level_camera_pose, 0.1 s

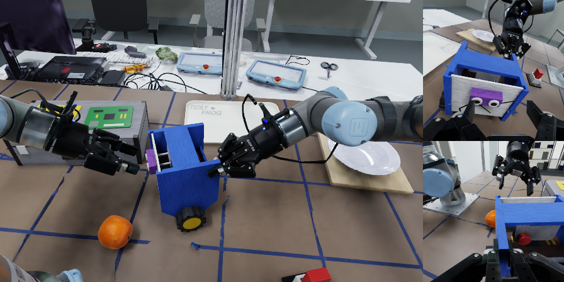R 20 463 435, -85 46 -25, -28 1 96, 13. L -151 442 439, 86 51 11, 27 -26 -93, 80. Camera 642, 3 65 76, 100 -4 0
R505616359415546475472501596013 L462610360586551511527474407080

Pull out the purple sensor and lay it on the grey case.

R505616359415546475472501596000 L460613363588540523528495404080
